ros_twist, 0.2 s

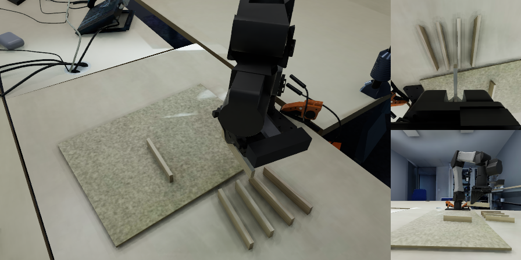R 167 101 80, 0 -6 -100, 99 -11 1, 6. Camera 428 440 496, -35 -64 -68, -87 49 -1

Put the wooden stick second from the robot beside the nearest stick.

twist: {linear: {x: 0.143, y: -0.205, z: -0.019}, angular: {x: 0.16, y: 0.00, z: 0.08}}
gripper: {position: 0.000}
